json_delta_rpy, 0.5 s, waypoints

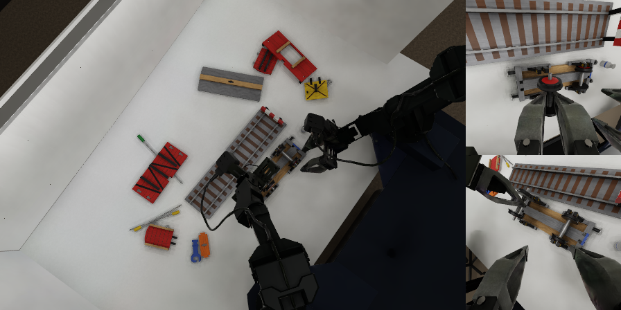R 159 -69 92, 34 56 -75, 39 -81 -43, 69. L 221 52 80, -5 -37 -93, -9 -92 37, 8. Camera 177 251 1280, 13 -17 -98, -80 -60 0

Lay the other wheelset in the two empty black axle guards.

{"right": {"position": {"x": 0.1, "y": 0.2, "z": 0.2}, "rotation": {"roll": 0.1, "pitch": 0.0, "yaw": 0.0}}, "left": {"position": {"x": -2.3, "y": 0.0, "z": -6.6}, "rotation": {"roll": 1.3, "pitch": -0.2, "yaw": -0.4}, "grip": 0.00}}
